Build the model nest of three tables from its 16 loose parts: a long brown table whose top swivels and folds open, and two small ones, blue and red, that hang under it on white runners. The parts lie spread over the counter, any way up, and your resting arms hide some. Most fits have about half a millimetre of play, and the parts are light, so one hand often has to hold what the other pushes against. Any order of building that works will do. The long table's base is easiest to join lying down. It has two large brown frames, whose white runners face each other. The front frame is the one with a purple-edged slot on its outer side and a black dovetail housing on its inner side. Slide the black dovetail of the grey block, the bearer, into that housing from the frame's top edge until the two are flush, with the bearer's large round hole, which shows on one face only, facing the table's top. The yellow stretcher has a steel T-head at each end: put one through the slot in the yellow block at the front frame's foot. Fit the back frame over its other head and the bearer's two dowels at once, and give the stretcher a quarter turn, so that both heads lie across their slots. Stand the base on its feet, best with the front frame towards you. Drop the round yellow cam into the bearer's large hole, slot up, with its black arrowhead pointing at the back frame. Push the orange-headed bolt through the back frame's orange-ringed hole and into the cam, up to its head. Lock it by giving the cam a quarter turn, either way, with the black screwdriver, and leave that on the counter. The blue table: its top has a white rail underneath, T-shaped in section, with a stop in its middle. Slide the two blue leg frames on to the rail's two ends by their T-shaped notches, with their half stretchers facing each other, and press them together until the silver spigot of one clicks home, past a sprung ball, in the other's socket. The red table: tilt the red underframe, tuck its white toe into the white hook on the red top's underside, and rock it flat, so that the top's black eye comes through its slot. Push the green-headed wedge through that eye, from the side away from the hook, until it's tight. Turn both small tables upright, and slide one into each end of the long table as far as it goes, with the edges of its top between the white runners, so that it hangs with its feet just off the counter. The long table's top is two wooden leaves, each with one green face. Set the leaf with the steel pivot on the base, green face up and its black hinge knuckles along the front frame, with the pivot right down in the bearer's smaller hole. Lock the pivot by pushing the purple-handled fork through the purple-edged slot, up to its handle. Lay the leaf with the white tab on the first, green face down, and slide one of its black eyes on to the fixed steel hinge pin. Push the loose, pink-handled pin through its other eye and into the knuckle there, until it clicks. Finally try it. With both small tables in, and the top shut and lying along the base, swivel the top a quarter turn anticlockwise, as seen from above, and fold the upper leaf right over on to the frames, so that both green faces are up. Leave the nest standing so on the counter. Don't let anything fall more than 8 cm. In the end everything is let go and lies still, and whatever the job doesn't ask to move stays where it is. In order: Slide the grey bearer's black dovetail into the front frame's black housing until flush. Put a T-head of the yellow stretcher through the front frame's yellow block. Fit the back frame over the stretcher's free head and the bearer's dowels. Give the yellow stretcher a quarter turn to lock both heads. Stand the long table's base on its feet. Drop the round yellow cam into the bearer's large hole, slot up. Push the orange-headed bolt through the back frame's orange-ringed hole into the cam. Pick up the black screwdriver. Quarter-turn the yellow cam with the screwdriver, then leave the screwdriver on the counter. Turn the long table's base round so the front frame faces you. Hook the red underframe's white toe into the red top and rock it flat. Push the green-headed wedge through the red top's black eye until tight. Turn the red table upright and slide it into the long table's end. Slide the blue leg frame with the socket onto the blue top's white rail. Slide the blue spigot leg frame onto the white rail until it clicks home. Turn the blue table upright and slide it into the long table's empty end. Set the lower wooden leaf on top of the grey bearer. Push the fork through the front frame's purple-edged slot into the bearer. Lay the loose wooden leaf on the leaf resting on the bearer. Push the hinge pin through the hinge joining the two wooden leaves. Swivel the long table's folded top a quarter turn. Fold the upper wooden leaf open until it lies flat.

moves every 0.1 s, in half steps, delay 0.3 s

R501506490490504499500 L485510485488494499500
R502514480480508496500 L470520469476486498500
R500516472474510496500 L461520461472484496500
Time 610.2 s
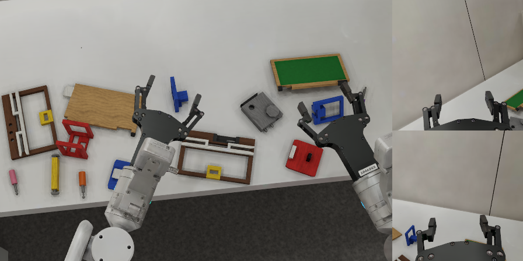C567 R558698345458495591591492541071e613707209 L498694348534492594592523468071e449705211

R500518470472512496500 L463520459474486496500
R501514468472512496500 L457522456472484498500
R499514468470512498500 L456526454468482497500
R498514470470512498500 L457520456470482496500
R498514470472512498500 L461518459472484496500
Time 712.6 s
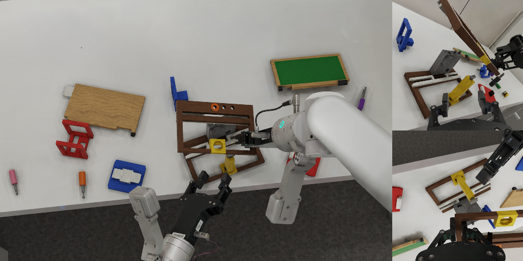C567 R532738340473593526404474492009e606676266 L515748328545516588575440473048e465711199

R517498517500484480492 L508506497499500508500
R515502511497484484492 L510508495499500508500e492498503
R515504511495486484492 L510508495497500510500e492498503
R515504511495486484492 L510506497499500512500
R509502511497488488492e473464516 L506504498499500510500
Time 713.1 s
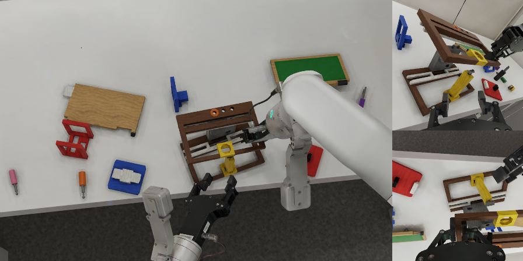C567 R536739343487597520403493475009e599667272 L518750328543522588580446474048e465711199

R505500506498494494492e489470511 L504502498
R509496509
R504500502
R504502500
R504502500
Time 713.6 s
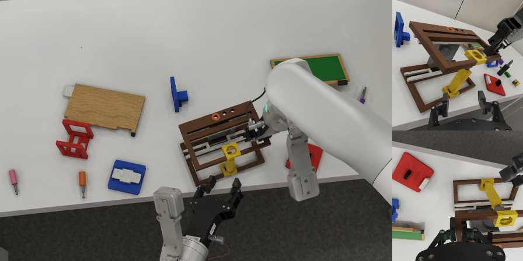C567 R538740345495598516406501466009e593661275 L520751327541526588584452475048e465711199

R504502500
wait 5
R500506500
R498512498502502500492
R498510498
R496510496e502488504
R498512498e500484506
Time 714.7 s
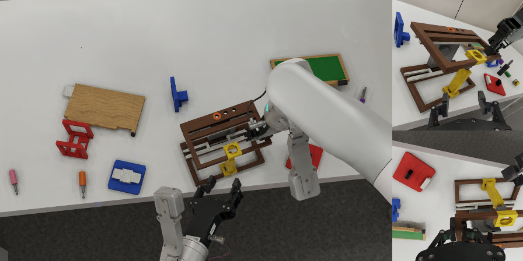C567 R539740345495598517406501467009e593661275 L520751327541526587584452475048e465711199

R502502504
R500498504
R498498502
hold
hold
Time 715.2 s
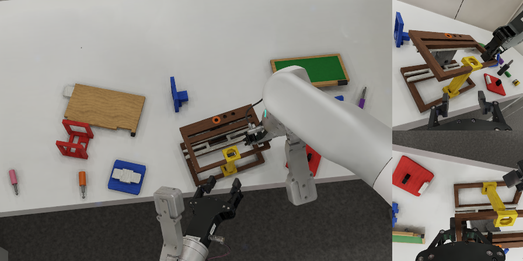C567 R539743344495598517406501467009e593660275 L520751327541526587584452475048e465711199

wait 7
R500502500
R500504500
R500504500e500484504
R502506500e500482506
R506500504
hold
R500502500
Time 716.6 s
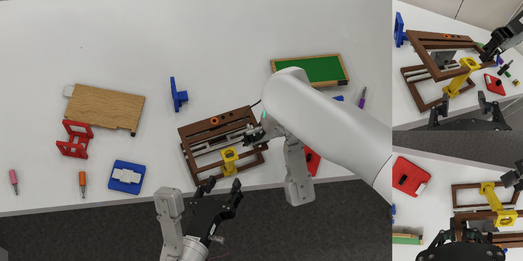C567 R538744344495598517406501467009e593659276 L520751327541526587584452475048e465711199

R500502498
R500504498
R498504498e498484504
R500504500e498482504
R503498506
R502506504
R502514500
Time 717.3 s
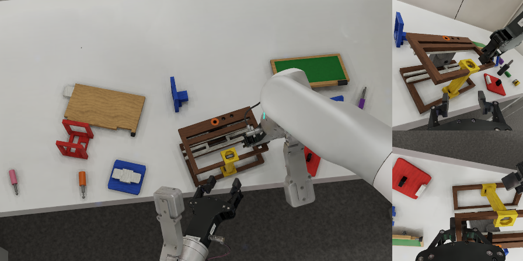C567 R538745344495598517406501467009e592657276 L520751327541526587584452475048e465711199

R502512498
R502506498
hold
hold
R500500500
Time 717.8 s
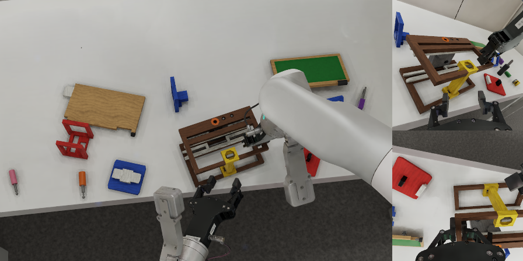C567 R538746344495598517406501467009e592656277 L520751327541526587584452475048e465711199

hold
R500500500500500500514
R500500500500500500514
R500500500500500500512
hold
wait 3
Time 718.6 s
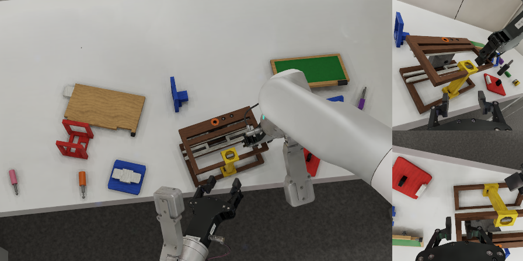C567 R538746344495598518406501467022e592656277 L520751327541526587584452475048e465711199

R500492498
R500482498
R500458496
R501438492
R516430499500510502500e532450505 L490492481501502510474
R530430506498522502500e530448504 L479484462502504520474
R537436515500522498500 L479488458500504520483
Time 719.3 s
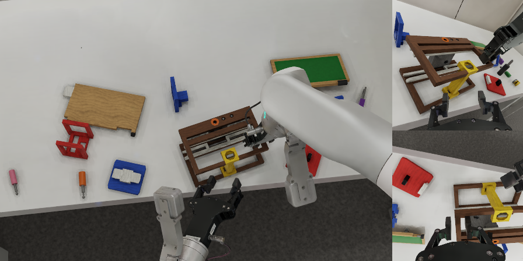C567 R538741343496598517406501467022e594654277 L520751327541526587584452475048e464711199

R529444508502526504500 L484490469500506526500
R528446502502534506500 L486488477501508534500
R528452502501538508500 L489486483501510534500
R522458502503536510500 L493488485501510534500
R520466498503536510500e537464491 L493486493503512536500
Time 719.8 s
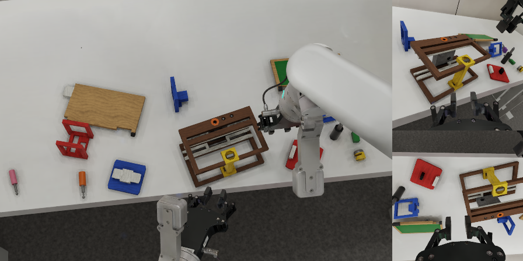C567 R545727343497599516401499488022e602645277 L515748320538533586591470471023e457709194

R518470495503536510500e535460491 L494486496501512536500
R520470500505534510500 L492486499501512534500
R518476495503534512500 L496484500501514534500
R515482493501534512500 L494488502501514534500
R511484493503534514500e531480486 L498486504501516534500
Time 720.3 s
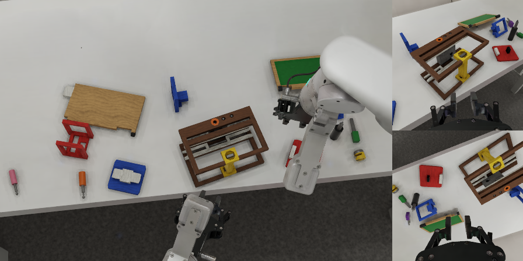C567 R550718343494598520403490522022e611639275 L513745318534545583592501462023e449706196

R509486491503534514500e531478484 L498488504499516534500
R514484495503534512500 L498486504499518534500
R509488493503534516500 L498488506499518532500
R505490492503534518500 L497488508499518532500
R505496488503532516500 L498488506497520532500
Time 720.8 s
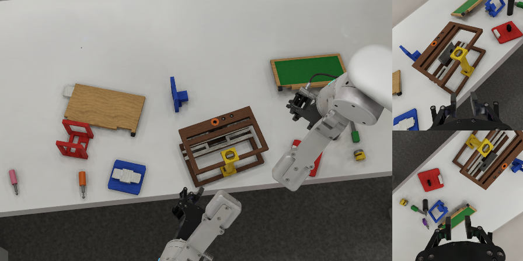C567 R553715341490596525417479551022e619636271 L511743318529555578581529450023e443703205

R505496488503532516500e527498484 L498488506497522532500
R503498488501532518500e527500484 L497488510497522532500
R505498492503532518500 L497490510497522532500
R500498494501518512500 L497492508499512518500
R500502494 L500496504
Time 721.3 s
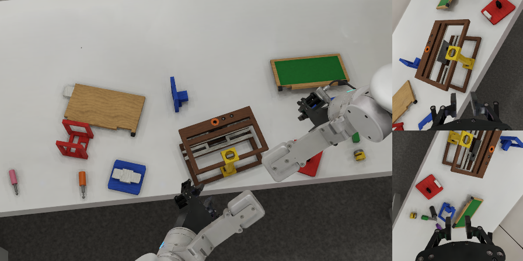C567 R555713339485594531441466573022e626637267 L510741319524565572559549436023e437697217

hold
hold
hold
hold
hold
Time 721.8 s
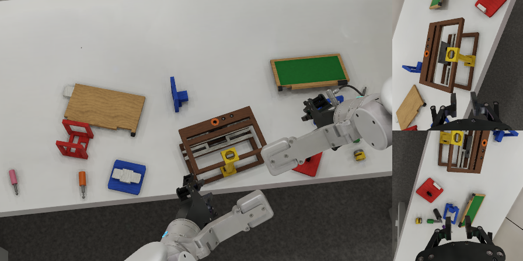C567 R555713339482593533452462579022e629638265 L510740320522568570549554431023e435692224

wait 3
R500500496501514508500 L498498502499510514500
R500502494501528516500 L496496506496520526500
R505506490501532518500 L491488513498522530500
R503508490500532520500 L491488515498522530500
R501510488500532520500 L493490513496524530500
R503512488498532520500 L491488515496526530500
R501516486498530522500 L493486515498526528500
R499516488500530522500 L495488516496526528500
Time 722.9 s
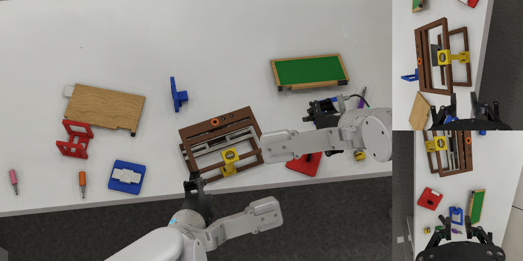C567 R555713337477589540479455587022e634643262 L510740320518576562523558422023e433683235

R499520486498530522500 L497490514494528528500
R497520486498530524500 L497488518496528526500
R497524486498530524500 L495488516494528524500
R495526484496528524500 L495490514494528524500
R493528483496528524500 L497490516494530524500
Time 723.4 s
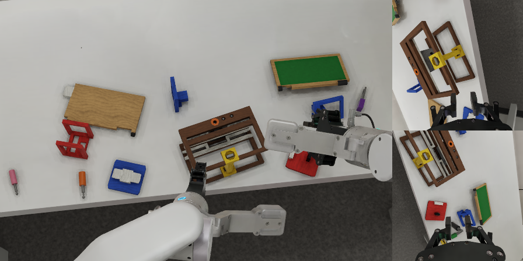C567 R554715336471583548513454588022e638652256 L508738322512584553488555417023e434668248

R493530485498528524500 L499492514492530523500
R489534483498526526500 L497492518492530523500
R486534481498524528500 L497492516492530521500
R481536482498524528500 L495494516490530519500
R479538482498524528500 L497494516490530519500
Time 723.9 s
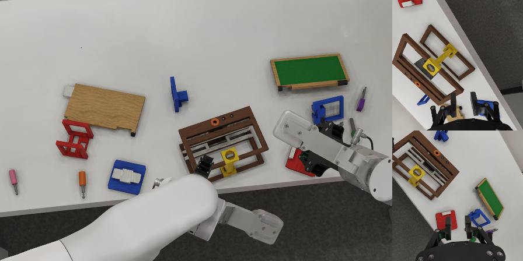C567 R552719334466575557546461580022e639665249 L508737325507590544456542421023e439657256

R475542482498524528500 L497494516490530519500
R475544484500524528500 L499496514489532517500
R471546484502522530500 L497498516489532517500
R469552485502522530500 L495498516489530517500
R463560485502522530500 L497500516489532515500
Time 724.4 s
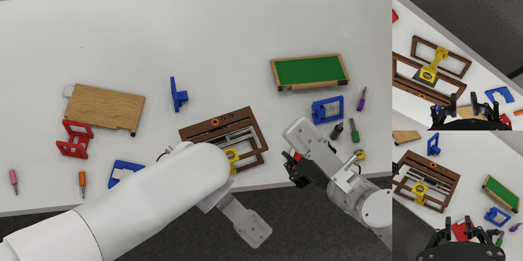C567 R548726332462565566571475566022e637678241 L507736328502594533429524434023e446650262

R457562486504520530500 L497502516489532513500e543476518
R453566488506518525500 L495508514489528513500e543480516
R453568488509516519500 L495512516491524511500
R453560488509512517500 L497516512491520507500
R461552491505508510500 L498510506496510504500
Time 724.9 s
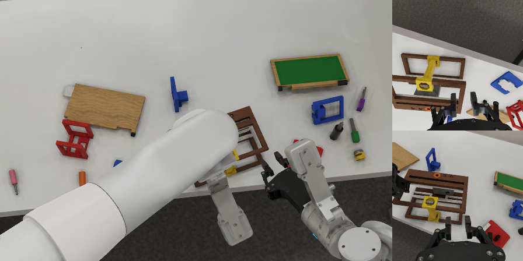C567 R540737331460550577587494549022e630691233 L506737330497598522410507456023e455646266

R466540495506506504500 L500504500
R472530498506504502500
R476526496504504502500 Le506488502
R482522499504504500500 Le508486503
R482518497
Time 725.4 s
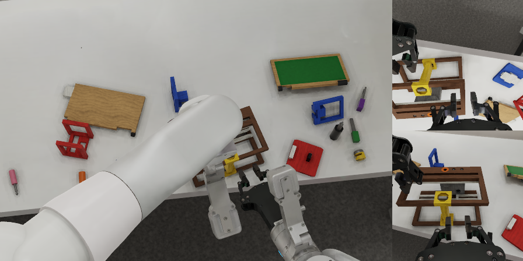C567 R531748330463539585592500540022e619700230 L506739333494598518406501466023e460646267

R486514497502502502500
R488512499504502502500
R486516497
R486514497502500500500
R490508499
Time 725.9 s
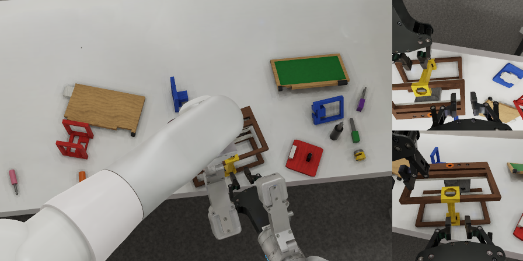C567 R527752330466535587593500537022e613703230 L506739333494598518406501467023e461644268

R494506498
R496502498
hold
hold
hold
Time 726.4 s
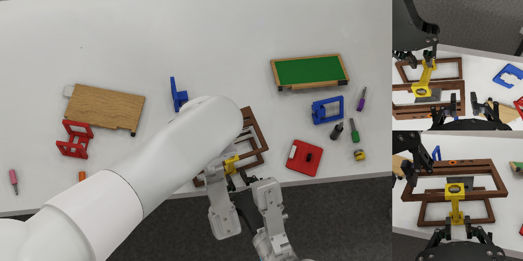C567 R526754330466534588593500536022e610704230 L506739332494598518406501467023e461644268

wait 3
R497506512500504500500 L500514504
R492510521 L498526506498502500500
R490504523 L496528502
R492500521500504500500 L496522502
R495502518 L498518502
R493502515 L498518502498500502500
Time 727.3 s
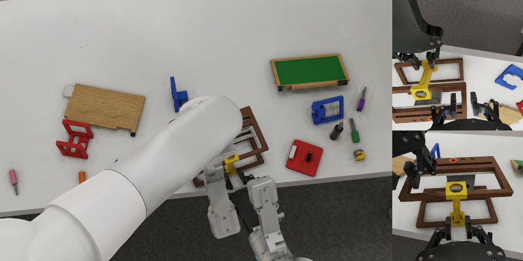C567 R524756332467535588594500535022e607705231 L506742333495598517406501467023e462646268

R497504516500504502500 L498518502
R497500516 L498518502
R497500514 L496516500
R497500514 L498514500
R497498510500500502478 L498508500498500500477
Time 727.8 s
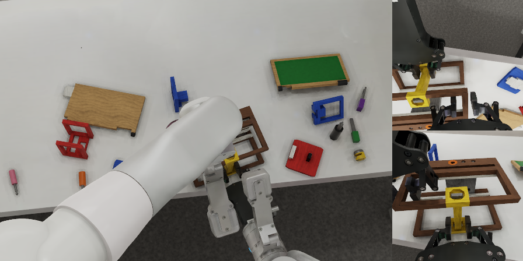C567 R523757335470535589595500533022e603705233 L505746334494598517406500467023e465648268

R500496504500500502478 L498504498498500500477
R502496504500500500488 L498504498500500500488
R500498502500500500490 L500504498500500500493
R500498502500500500491 L498502498498500500493
R500498502500500500491 L498502498498500500493
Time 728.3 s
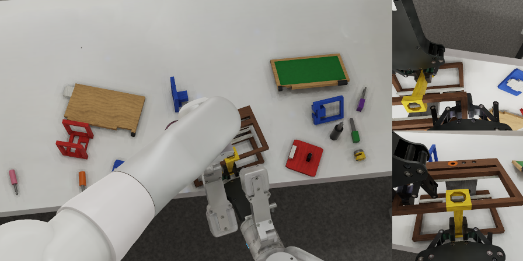C567 R522758337470535589595500532011e602705234 L505747335494599516406500467009e466650268

hold
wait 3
R500498502500494500491 L500500502500504500493
R500500500500486500491 L500500506500510500493
R502500500502476500491 L501500508500516498492
R502500500502470498491 L501500512500520498493
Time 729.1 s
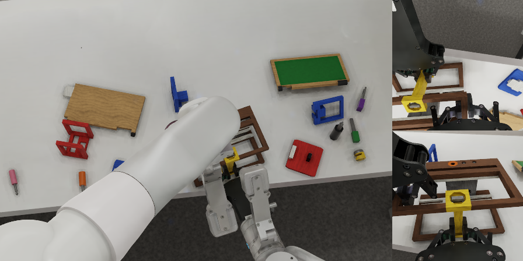C567 R522758337469535588594500533010e603705234 L505747335494599516405500468009e466650268

R504500502502468498491 L503500512500522500493
R504500502500468500491 L503500514500522500493
R504500502500468500491 L505500514500522498493
R504500502502468498491 L505500512500522498492
R506500502502468498491 L505498512500520500492
